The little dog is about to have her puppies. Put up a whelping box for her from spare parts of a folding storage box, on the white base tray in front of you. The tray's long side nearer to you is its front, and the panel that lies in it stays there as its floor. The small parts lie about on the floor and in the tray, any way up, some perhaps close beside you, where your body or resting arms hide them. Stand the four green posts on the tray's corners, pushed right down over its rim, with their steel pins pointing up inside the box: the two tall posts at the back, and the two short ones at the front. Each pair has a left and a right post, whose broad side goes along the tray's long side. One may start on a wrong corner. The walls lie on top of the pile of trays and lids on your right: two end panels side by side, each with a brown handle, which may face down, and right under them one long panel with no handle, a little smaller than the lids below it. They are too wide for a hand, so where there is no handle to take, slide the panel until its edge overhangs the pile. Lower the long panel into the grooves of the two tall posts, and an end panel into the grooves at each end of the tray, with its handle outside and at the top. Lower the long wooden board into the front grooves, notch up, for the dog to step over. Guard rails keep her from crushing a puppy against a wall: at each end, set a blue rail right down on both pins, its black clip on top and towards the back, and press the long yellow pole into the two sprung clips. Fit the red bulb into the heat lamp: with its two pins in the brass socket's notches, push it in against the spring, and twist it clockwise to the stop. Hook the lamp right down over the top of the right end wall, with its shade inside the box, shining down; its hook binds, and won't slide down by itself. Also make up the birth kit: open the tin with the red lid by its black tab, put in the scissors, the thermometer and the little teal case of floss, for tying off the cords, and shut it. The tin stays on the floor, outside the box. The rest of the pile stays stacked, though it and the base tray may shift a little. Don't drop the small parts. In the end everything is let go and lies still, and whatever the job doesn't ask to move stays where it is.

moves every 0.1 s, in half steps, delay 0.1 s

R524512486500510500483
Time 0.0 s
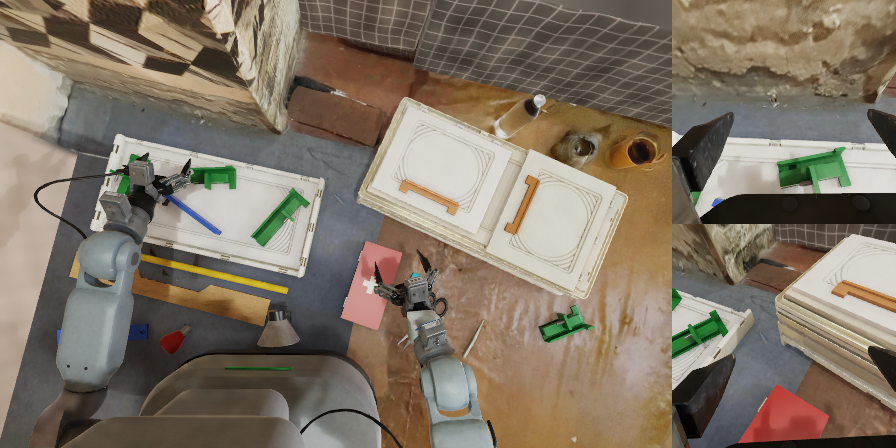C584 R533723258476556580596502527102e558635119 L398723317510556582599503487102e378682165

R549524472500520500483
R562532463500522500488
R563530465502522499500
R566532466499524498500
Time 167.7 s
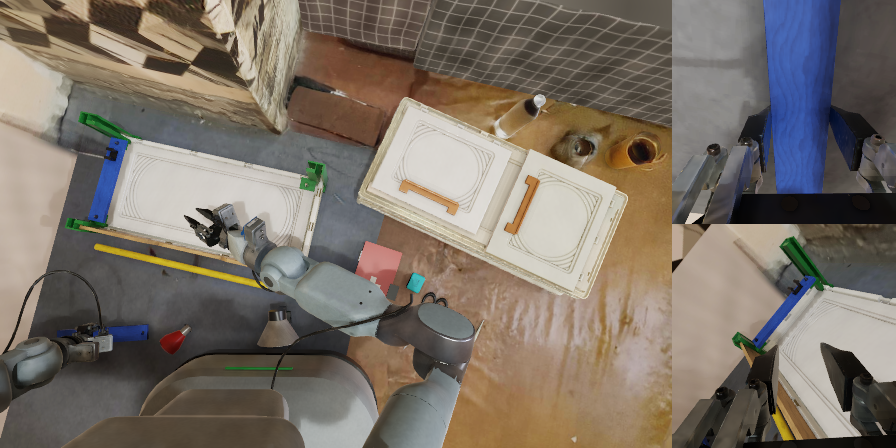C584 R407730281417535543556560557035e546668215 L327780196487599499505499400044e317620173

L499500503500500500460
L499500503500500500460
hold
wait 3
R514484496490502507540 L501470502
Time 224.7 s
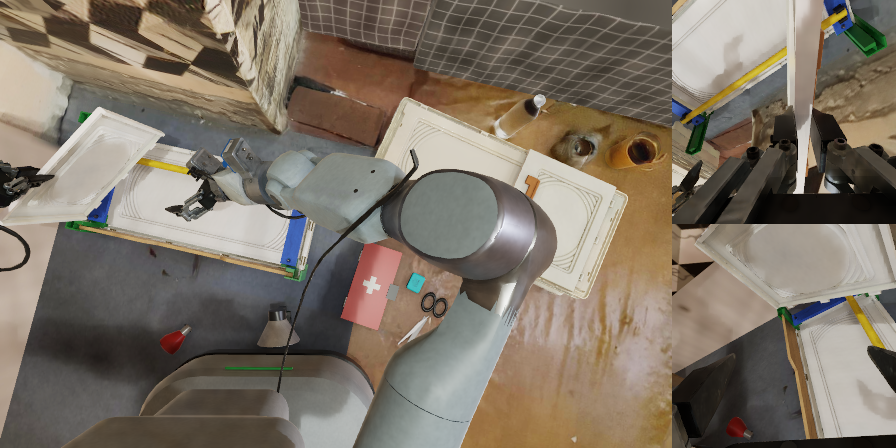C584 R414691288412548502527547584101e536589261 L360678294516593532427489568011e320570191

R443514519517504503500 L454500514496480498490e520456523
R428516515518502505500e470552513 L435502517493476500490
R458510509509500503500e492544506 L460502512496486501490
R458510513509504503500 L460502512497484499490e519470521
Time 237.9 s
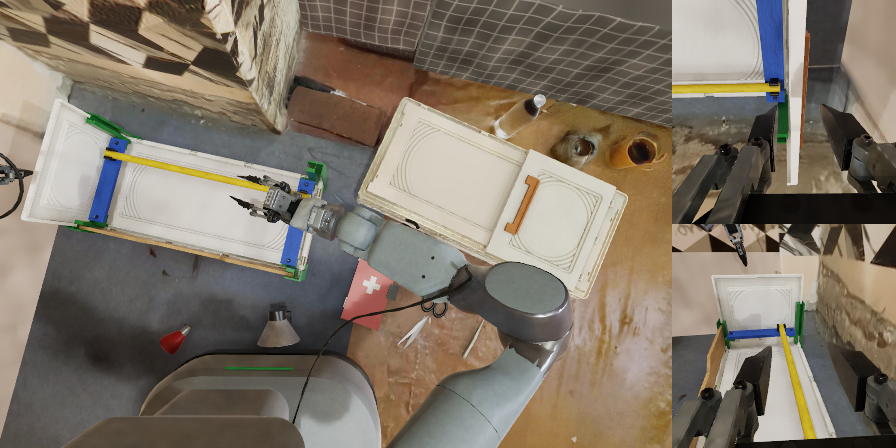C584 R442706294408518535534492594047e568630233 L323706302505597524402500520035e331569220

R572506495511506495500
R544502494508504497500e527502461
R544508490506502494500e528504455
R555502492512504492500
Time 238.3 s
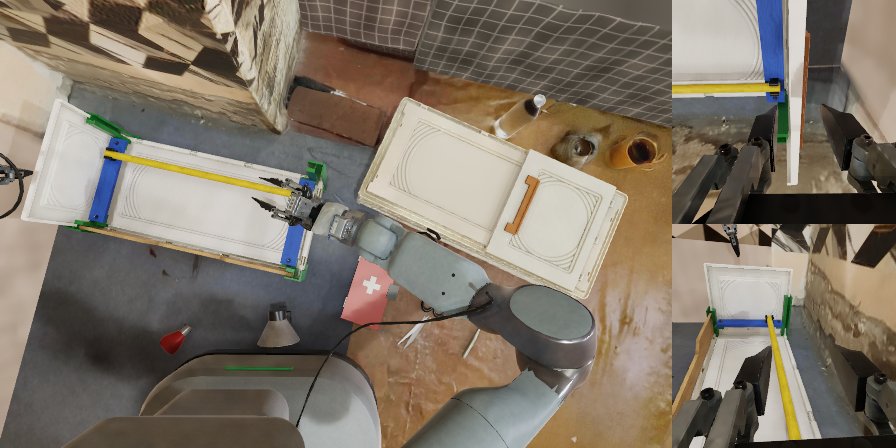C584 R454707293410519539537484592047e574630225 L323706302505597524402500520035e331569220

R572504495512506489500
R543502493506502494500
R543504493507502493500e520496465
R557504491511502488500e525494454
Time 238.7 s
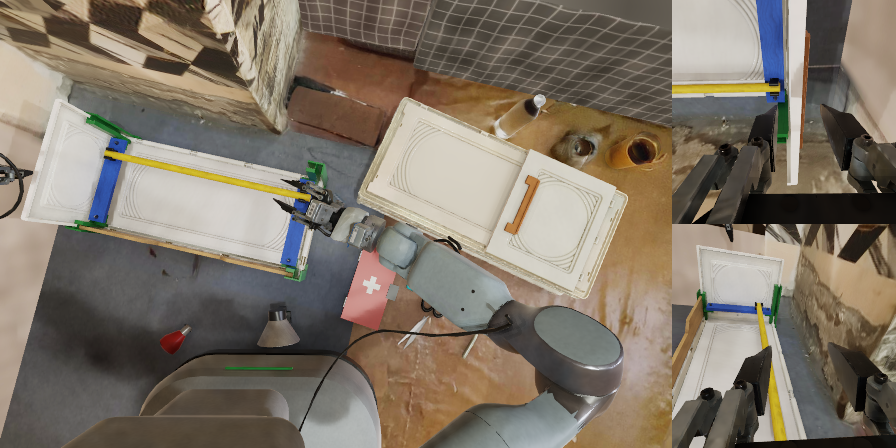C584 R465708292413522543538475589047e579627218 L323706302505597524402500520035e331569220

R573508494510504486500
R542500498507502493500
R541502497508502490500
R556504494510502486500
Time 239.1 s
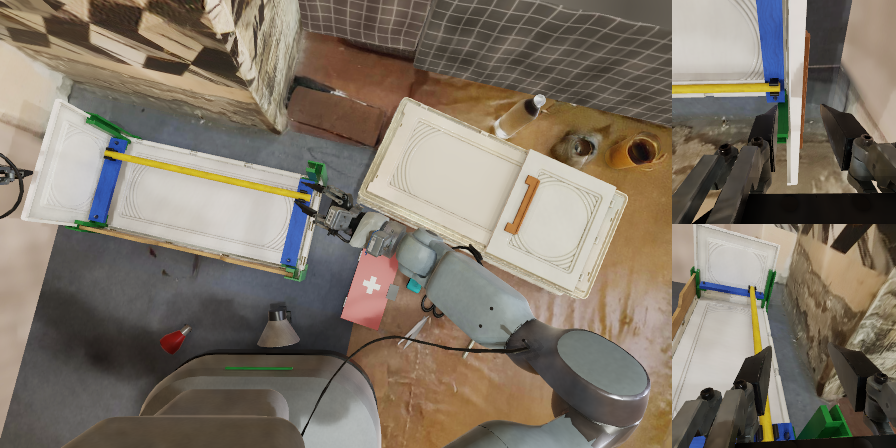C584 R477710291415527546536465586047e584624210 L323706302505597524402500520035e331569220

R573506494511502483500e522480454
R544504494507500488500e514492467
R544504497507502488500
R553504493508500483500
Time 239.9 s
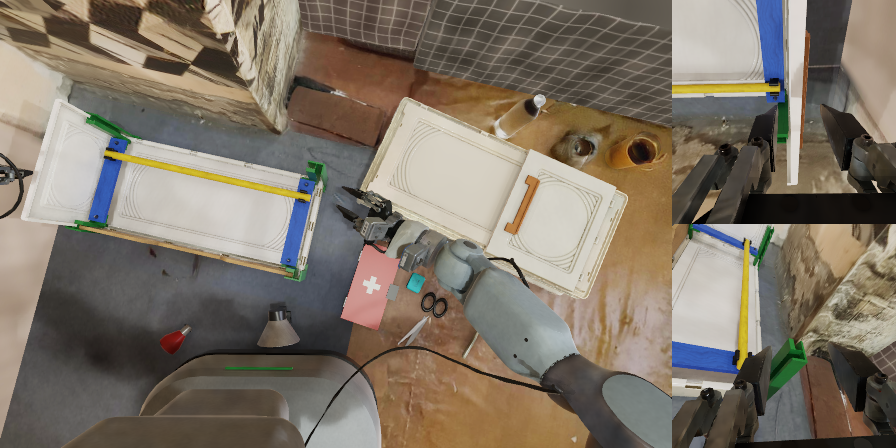C584 R501713289424539551527448581047e590616199 L323706302505597524402500520035e331569220

R569504499509500477500
R567504499507498478500
R565502497508496476500
R561504498506496477500
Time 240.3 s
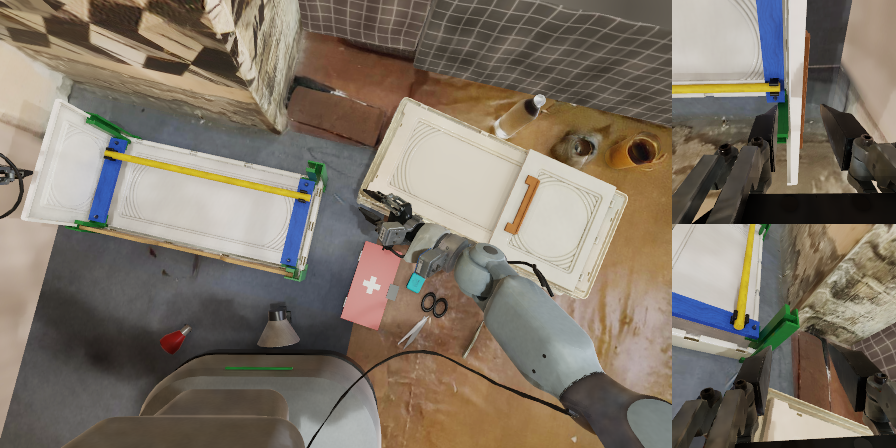C584 R515715288430549552516440578047e592610194 L323706302505597524402500520035e331569220

R561502498506496477500
R563504497507494474500e504482471
R557504498504496478500
R555504497504496478500
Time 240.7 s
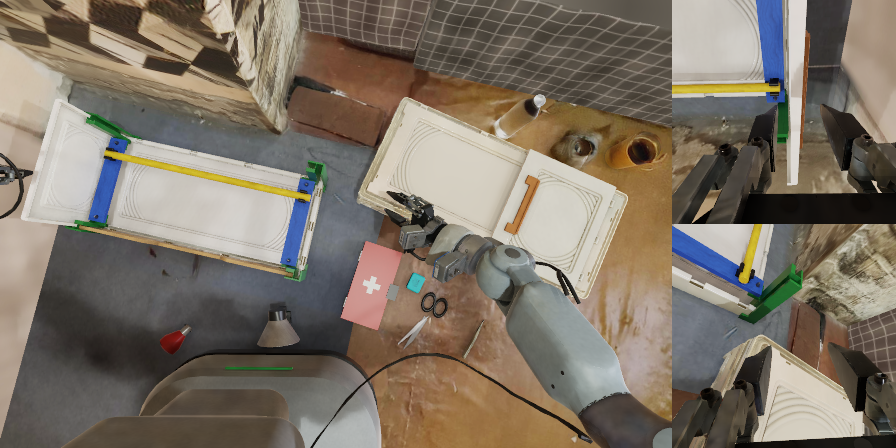C584 R529716288439559553502434575047e593606189 L323706302505597524402500520035e331569220

R563508494504494473500
R555504497504494478500
R552502499504494478500
R565506497503492472500
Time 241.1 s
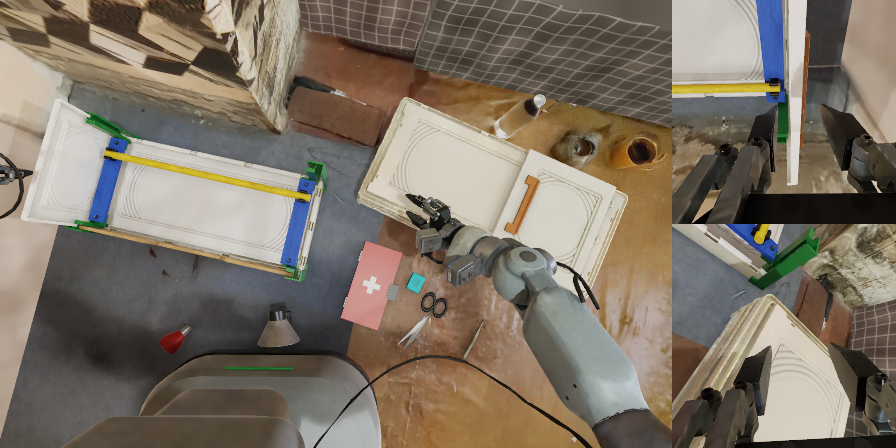C584 R541718286447567552487433573047e593602185 L323706302505597524402500520035e331569220

R553502500502494477500
R552502502503494479500
R564506498503492472500
R555504499502494477500
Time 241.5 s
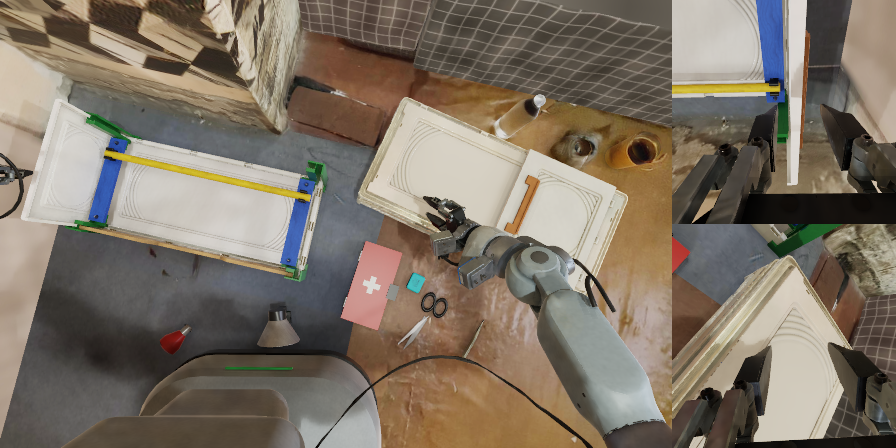C584 R553719285458575550471436571047e594600183 L323706302505597524402500520035e331569220

R552502499502492477500
R563506497501490473500
R553502500501494480500
R552502502500492478500
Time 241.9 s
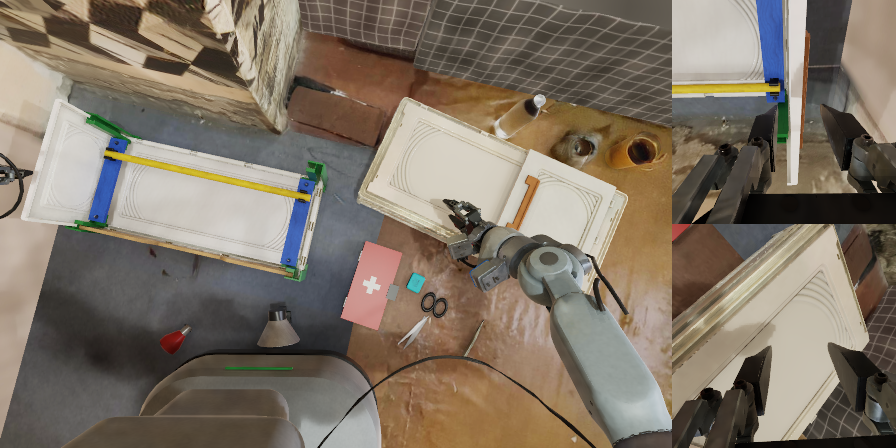C584 R565721285469581549455442568047e594598181 L323706302505597524402500520035e331569220

R564506498500488471500
R550502500501494480500
R549502498500494478500
R563506497500488471500
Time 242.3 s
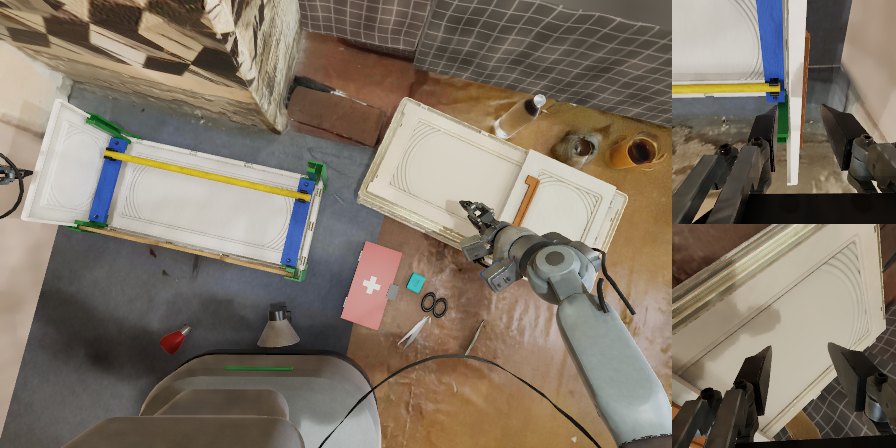C584 R576722284480586547442451565047e594597180 L323706302505597524402500520035e331569220

R544500502501492480500
R548502499500492478500
R564506498500486471500
R547504498499492481500
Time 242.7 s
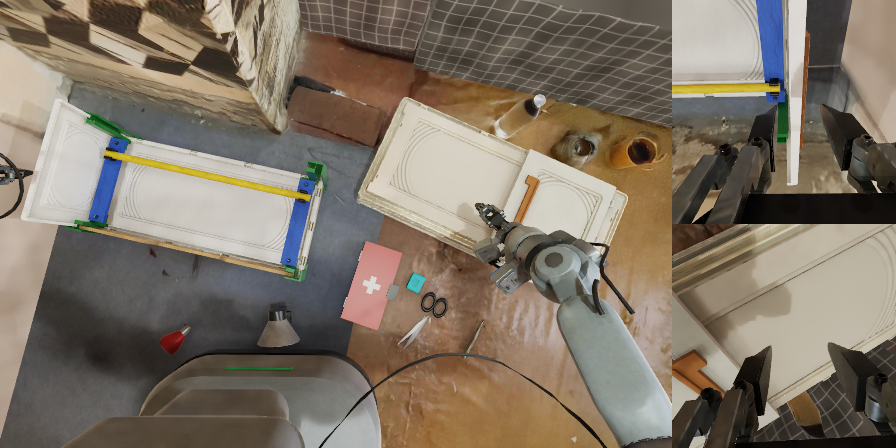C584 R587723283492589546428463559047e594597180 L323706302505597524402500520035e331569220

R549504498499492481500
R563506497498486472500
R547506498498492479500
R538506496498492482500
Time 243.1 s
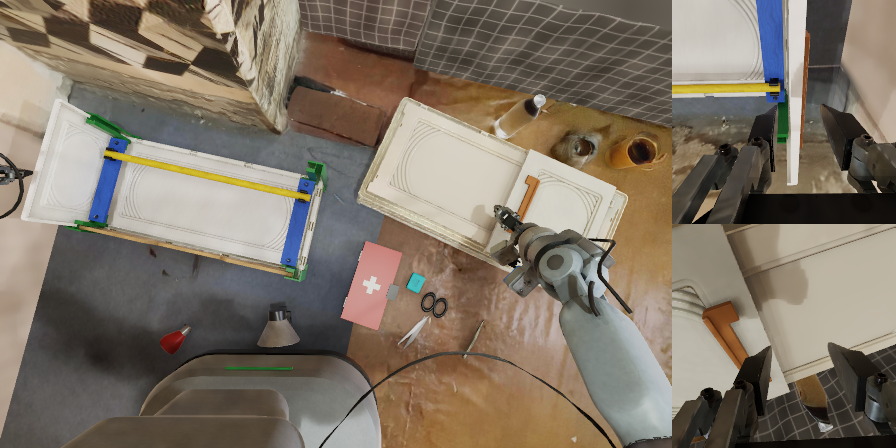C584 R598723283504589545419476553047e594597180 L323706302505597524402500520035e331569220

R541508497498488479500
R544508494498492479500
R523508494498496489500
R518508495499496491500
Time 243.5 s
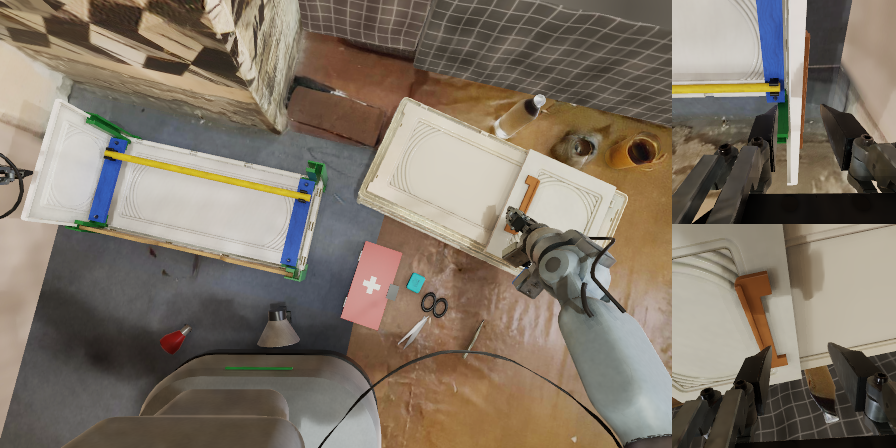C584 R606724283513588545413488548047e594597180 L323706302505597524402500520035e331569220

R521508496499494488500
R520508494499494491500
R516508494498496494500
R515506497498496494500
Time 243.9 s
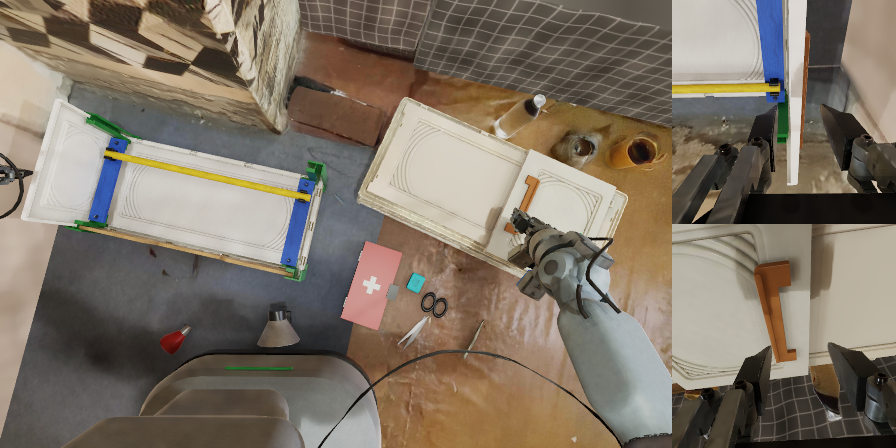C584 R611724282517587546411494545047e594597180 L323706302505597524402500520035e331569220

R512508497498496494500
R512506497498498494500
R512506497498498494500
R508506497
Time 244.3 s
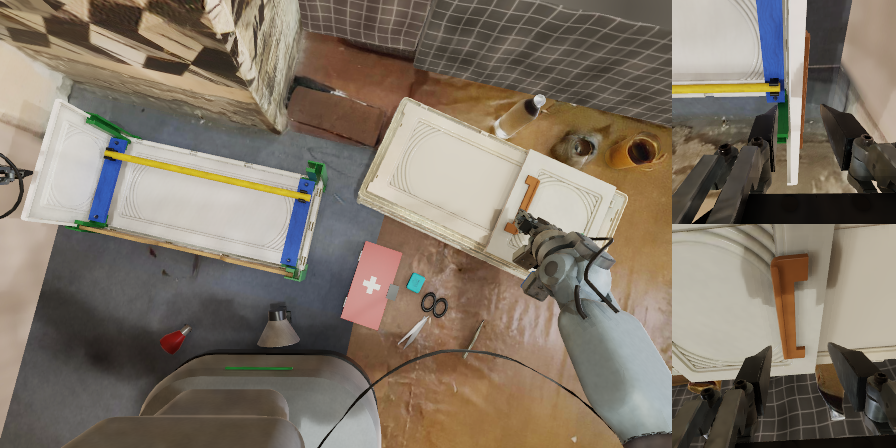C584 R614724282520587546410498543047e594598181 L323706302505597524402500520035e331569220

R502506496
R501506497
R499504498
R499504498
R497504499
hold
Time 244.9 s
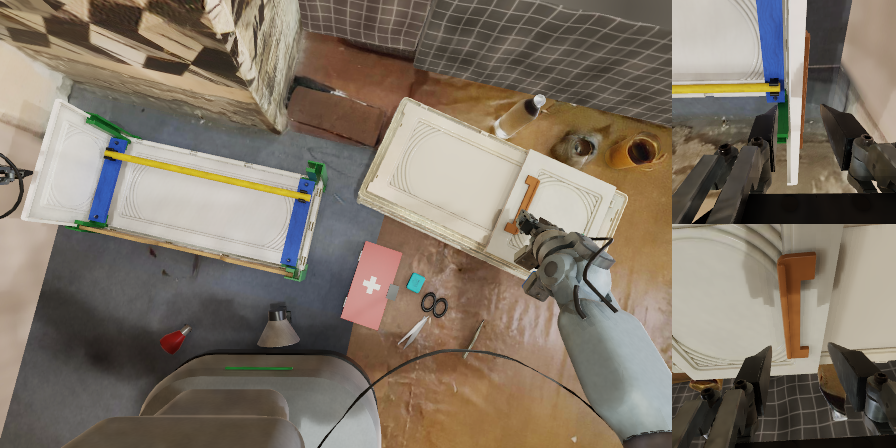C584 R615725282521587546410499543047e594598181 L323706302505597524402500520035e331569220

hold
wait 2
R508526509
R514546517
R514542514
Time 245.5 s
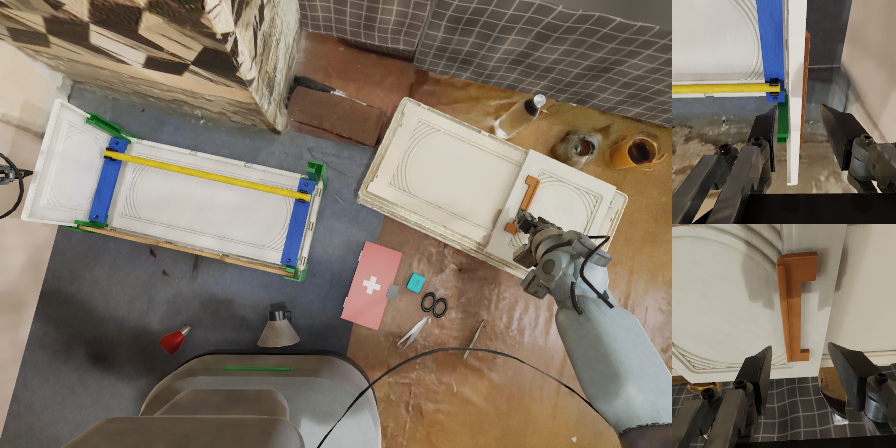C584 R615728283521587546409499542047e594600183 L323706302505597524402500520035e331569220

R518530512
R514528514
R508526512
R508520509
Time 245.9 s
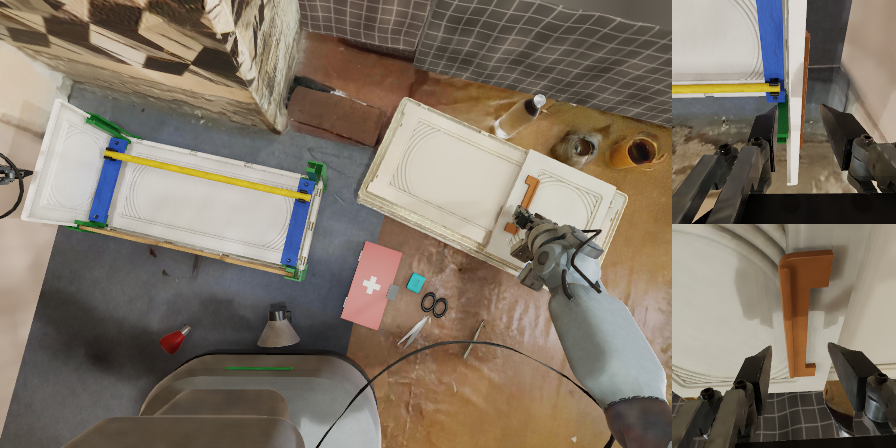C584 R617735286521587545409499542047e593605188 L323706302505597524402500520035e331569220

R507514507
R504512507
R503512508
R503514508
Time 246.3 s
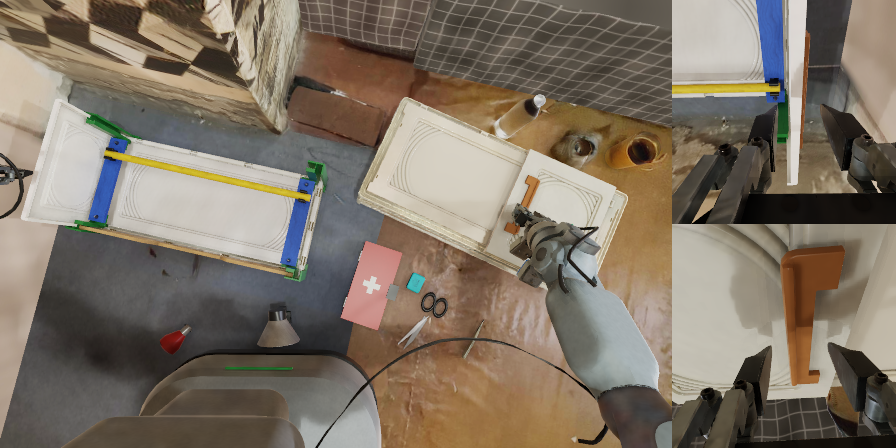C584 R619738287521587545410499543047e592608191 L323706302505597524402500520035e331569220

R502508506
R502506503
R502508506
R501506504500500500460
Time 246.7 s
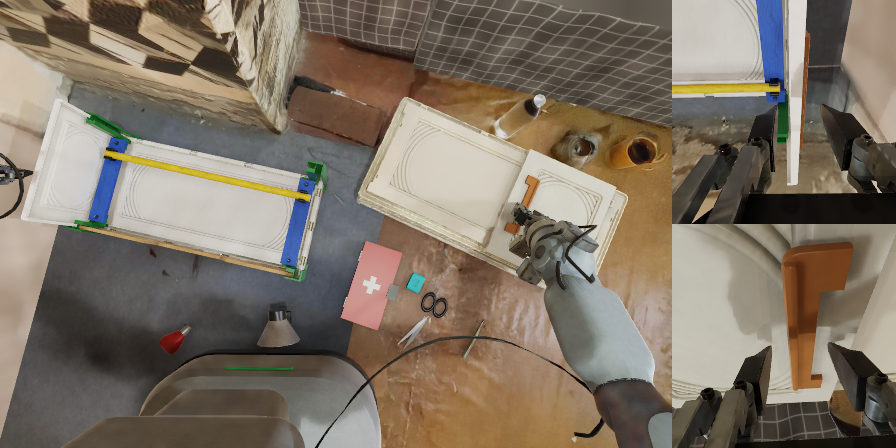C584 R619740288521587545410500543047e592609192 L323706302505597524402500520035e331569220

R499502503500500500460
R500500500500500500465
R500500500500500500481
R500500500500500500481
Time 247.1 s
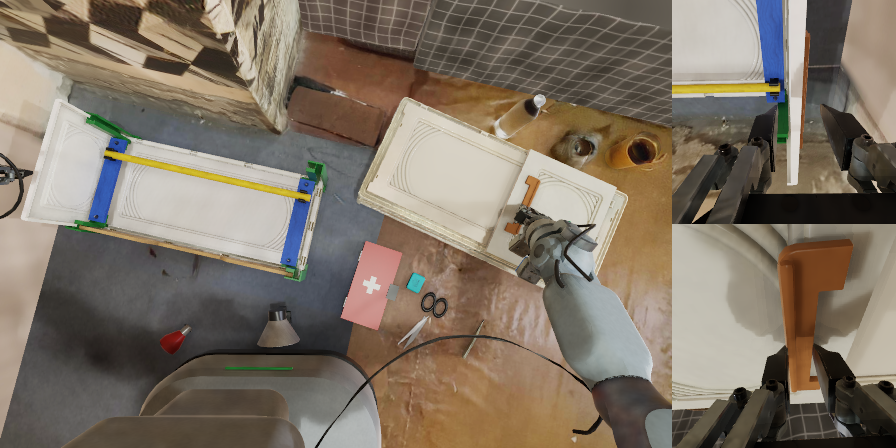C584 R619741289521587545410499543020e592610192 L323706302505597524402500520035e331569220

R499500498500500500481
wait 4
R498474501 L529500490499498496540
R498450501 L557500481499496491540
R501430509 L574502474498498489540
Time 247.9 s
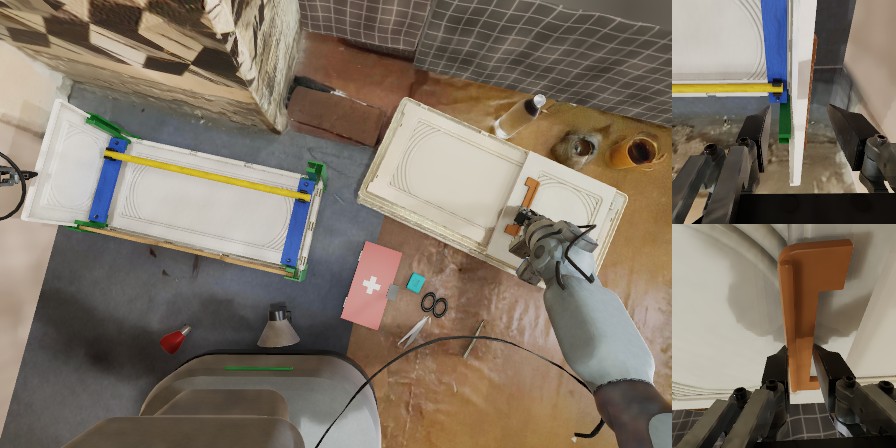C584 R619739287521587544410500543020e592609191 L326707301506597524402502519056e330569219

R499452513 L548500485498500494537
R496454512 L548500485498498494526
R497444507 L557498481497496492513
R503426512 L574500474498496489500
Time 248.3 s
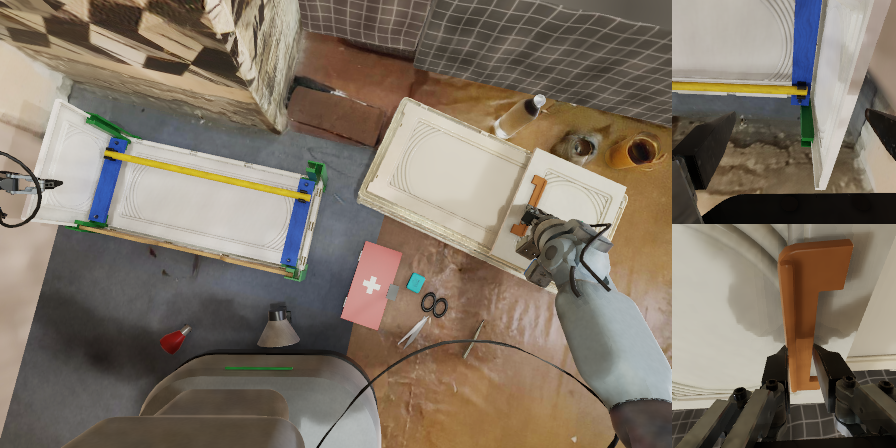C584 R619729287521587544410500543020e593604187 L337707297511597523402507517100e329568217

R499452513 L546500486500498493500
R489458512504498502490 L547500483498498494500
R481450508503498505490 L558498483497496492500
R482434509506500506490 L575500476498498489500
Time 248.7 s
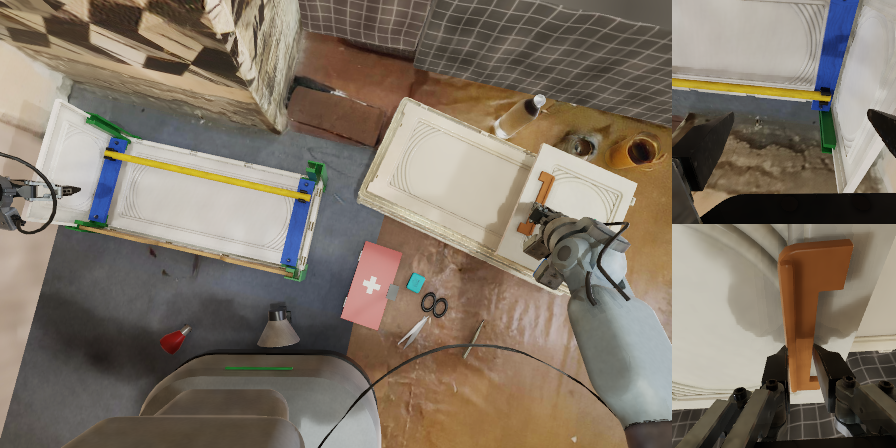C584 R618720287520587544409499542020e594599182 L347707293515596522402512514101e329567215

R488456511 L545500484498498494500
R470466508506498508490 L547500483498498494500
R450464505506498516490 L560498482500496493500
R441454506508498519490 L574500474498496489500
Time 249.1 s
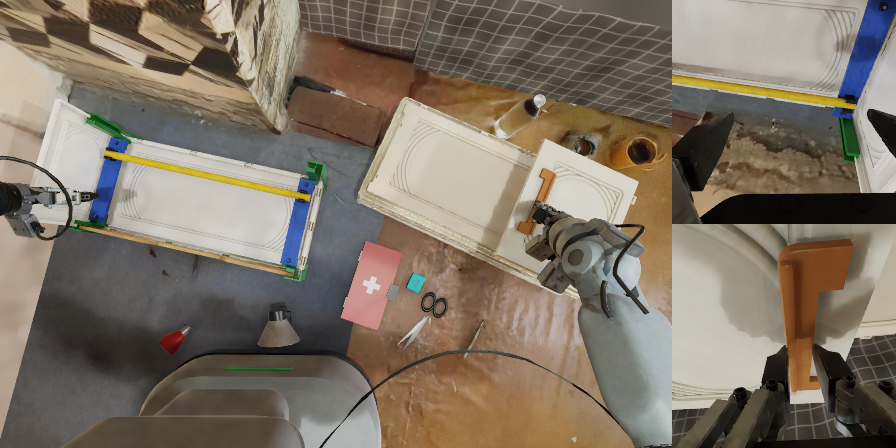C584 R613713287515587546409493542020e594595178 L358707289519596521402517511101e328567214

R464468507507498510490 L547500483498500494500
R460472505507498510490 L543500486498500494500
R443468505507498517490 L556500479499496491500
R431462505509496521490 L572502474498496489500
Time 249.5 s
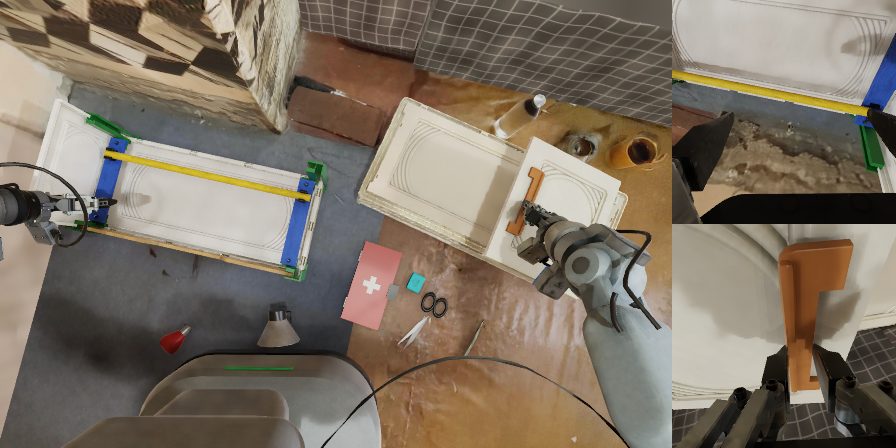C584 R603708286506587549410483541020e593592174 L369707286524595520403523509101e328567214

R457472507508498512490 L545502482498498494500e504498507
R456472506507498514490e497478492 L547500483498498494500
R440468504508498519490e496474491 L558500478497496492500
R433466501509498521490 L572502471496498491500
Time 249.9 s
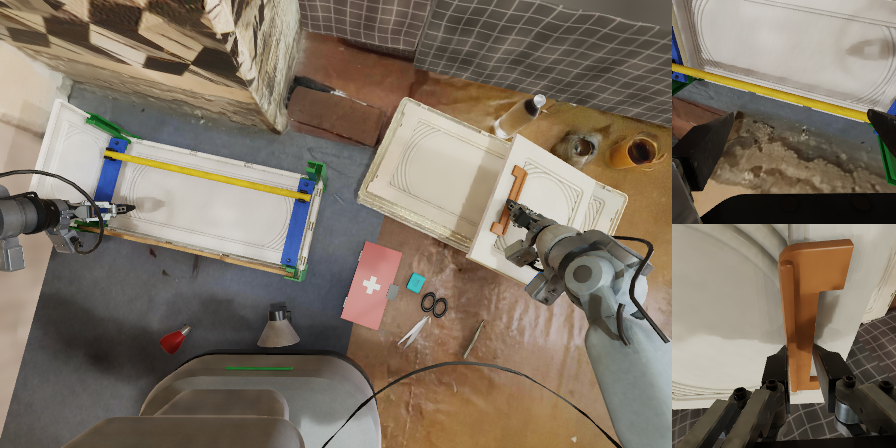C584 R592703286494585553413470539020e593589171 L380707282529594520404528505101e328567215

R456478503506498513490 L545502482
R458478502506498513490 L544500483498498494500
R442474500508498519490 L557500481499496491500
R430470499509496521490 L572502471496498491500
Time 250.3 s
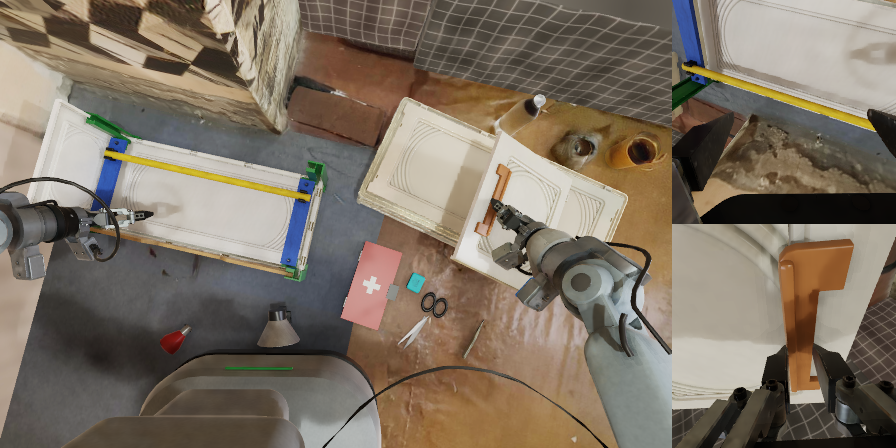C584 R582698285484581556417458536020e592585169 L391708278533592520406533503101e329568216

R455480501506498513490 L545502482
R455480501506498513490 L545500482498498494500e500512507
R441476501508498519490 L557500481499496491500e498516508
R428472500510498522490 L572502471498496489500
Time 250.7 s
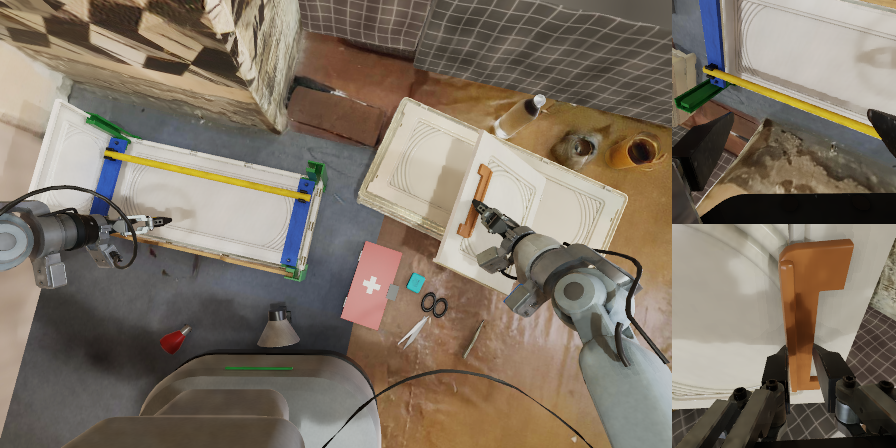C584 R570695284474576559422448533020e591584167 L401708274537591519408538500101e330570219

R455480501506498513490 L545502482
R454482500506498513490 L546502479497500495500
R441476501508498519490 L558500478497496492500
R424476498508496523490 L570500472496496491500
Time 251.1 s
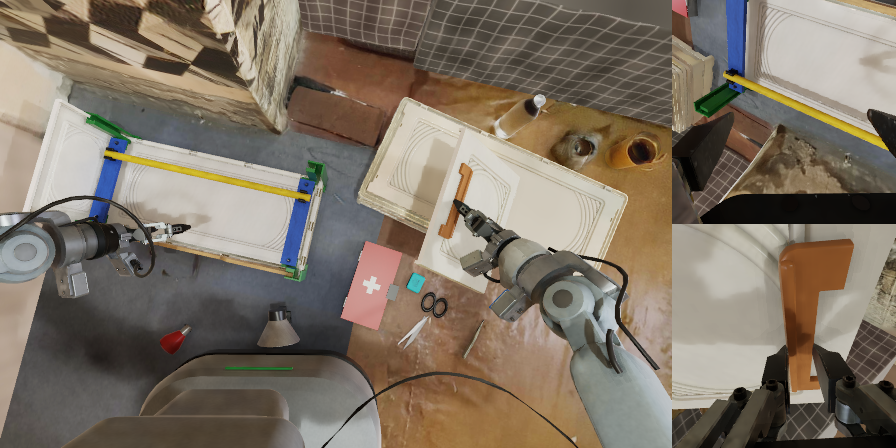C584 R559692284464570562428437530020e591583166 L412708271541589519410543497101e331572222

R455484501506498513490e500490507 L544502480498500494500
R454486500506498513490e501492512 L545502482498500494500
R438480501508498519490 L558502478497496492500
R424478498508496523490 L571500469496496491500e511528527
